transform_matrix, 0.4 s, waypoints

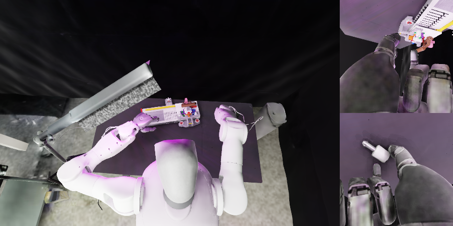R 522 -395 20, -24 -12 -96, -42 91 -1, 36, tips -46 -73 199, -45 -118 199, -26 -79 97, -5 -80 91, 14 -85 82. L 413 133 194, 12 -45 -88, 92 -30 27, 36, tips -44 79 194, -44 126 194, -22 83 95, -3 85 90, 15 90 78. Camera 7 29 1301, 40 1 -91, 1 -100 -1
right matrix: -0.873 -0.424 -0.240 0.522 -0.407 0.905 -0.122 -0.395 0.269 -0.009 -0.963 0.020; gripper: 0.036; thumb: -0.046 -0.073 0.199; index: -0.045 -0.118 0.199; middle: -0.026 -0.079 0.097; ring: -0.005 -0.080 0.091; little: 0.014 -0.085 0.082
left matrix: 0.385 0.915 0.117 0.413 0.841 -0.296 -0.452 0.133 -0.379 0.272 -0.884 0.194; gripper: 0.036; thumb: -0.044 0.079 0.194; index: -0.044 0.126 0.194; middle: -0.022 0.083 0.095; ring: -0.003 0.085 0.090; little: 0.015 0.090 0.078

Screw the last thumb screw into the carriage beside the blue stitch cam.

right matrix: -0.873 -0.426 -0.238 0.520 -0.409 0.905 -0.121 -0.396 0.267 -0.008 -0.964 0.014; gripper: 0.038
left matrix: 0.385 0.915 0.118 0.413 0.841 -0.296 -0.452 0.133 -0.379 0.273 -0.884 0.194; gripper: 0.038; index: -0.044 0.125 0.194
